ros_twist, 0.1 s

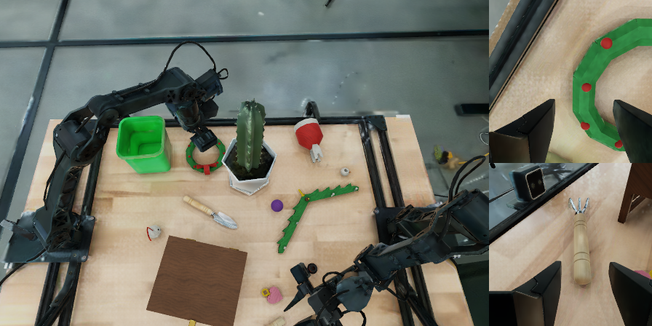R -206 -134 47, -44 79 -42, 88 48 -2, 35. L 299 123 50, 0 -1 -100, -82 -58 0, 41. Camera -149 -7 843, 40 -2 -91, -3 -100 1

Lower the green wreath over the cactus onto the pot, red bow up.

right_twist: {linear: {x: 0.000, y: 0.000, z: 0.000}, angular: {x: 0.00, y: 0.00, z: 0.00}}
right_gripper: {position: 0.036}
left_twist: {linear: {x: 0.001, y: 0.000, z: -0.069}, angular: {x: 0.00, y: 0.00, z: 0.00}}
left_gripper: {position: 0.042}
